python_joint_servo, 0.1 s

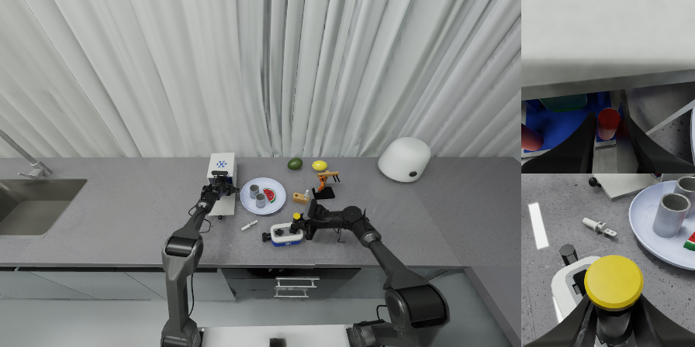R joints 6 86 -62 62 56 -91, 331 -95 127, 31 75 -59, 92 -38 -1, 22. L joints -8 122 -101 -5 27 2, 576 196 45, 69 -12 -71, -16 -99 0, 14. Camera -64 31 822, 69 0 -73, -2 -100 -2
right.servo_j([0.113, 1.506, -1.089, 1.087, 0.970, -1.580])
right.gripper.move(0.022)
left.servo_j([-0.141, 2.122, -1.770, -0.084, 0.469, 0.038])
left.gripper.move(0.014)

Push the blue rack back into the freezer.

right.gripper.move(0.000)
left.servo_j([-0.141, 2.119, -1.761, -0.071, 0.456, 0.023])
left.gripper.move(0.027)
